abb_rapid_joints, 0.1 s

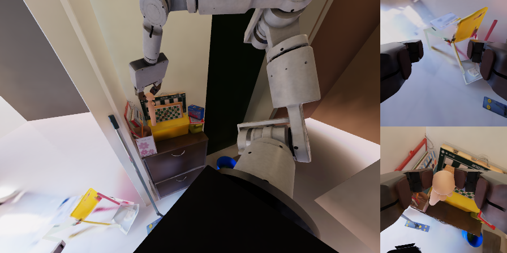R joints 59 72 132 74 -71 61 42, 659 -360 449, 70 -20 -68, -12 -98 17, 33. L joints -80 -89 106 -99 19 44 -27, 667 430 -233, 74 0 -67, 2 -100 2, 102. Torso joints 217. Base. Head -50 36. Camera 33 -46 670, 54 -61 -58, -75 -66 -1
T_ROB_R: MoveAbsJ [58.5,72.3,131.9,73.7,-70.6,61.3,41.8], vmax, fine, tool0;
T_ROB_R: g_MoveTo 33.2;
T_ROB_L: MoveAbsJ [-79.7,-89.2,106.2,-99.3,18.9,43.9,-26.7], vmax, fine, tool0;
T_ROB_L: g_MoveTo 102.0;
Set_torso [216.8];
Set_base [0.0,0.0,0.0];
Set_head [-50.0,36.0];

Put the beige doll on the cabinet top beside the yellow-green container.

T_ROB_R: MoveAbsJ [61.3,67.0,129.2,74.9,-69.3,61.2,33.4], vmax, fine, tool0;
T_ROB_R: g_MoveTo 32.7;
